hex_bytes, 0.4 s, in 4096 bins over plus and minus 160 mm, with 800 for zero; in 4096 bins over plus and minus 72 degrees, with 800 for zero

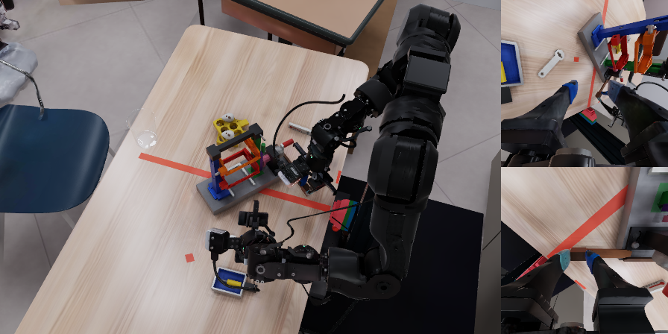R 143 1104 651, -16 98 -11, -53 1 85, 25. L -7 1020 499, -17 67 72, 9 -72 69, 45. Camera 1151, 0 84 54, 100 0 0

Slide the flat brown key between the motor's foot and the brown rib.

80388C7FF8048017FFFFF80080080080080080082D
